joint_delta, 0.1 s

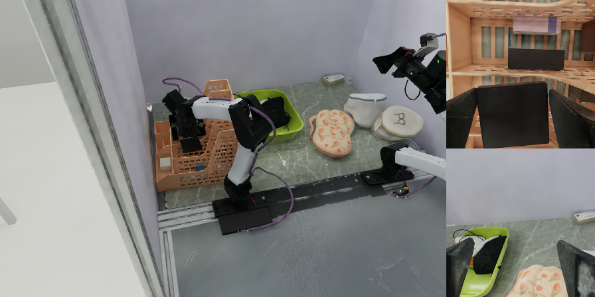R joints 13 23 55 -22 6 12, 195 -274 414, 98 10 19, 15 -96 -23, 90. L joints 35 77 56 -37 24 30, 283 440 124, 63 -6 -78, -4 -100 4, 76. Camera -667 522 923, 72 -17 -67, -23 -97 -1

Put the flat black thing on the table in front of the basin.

L511488517478492502460
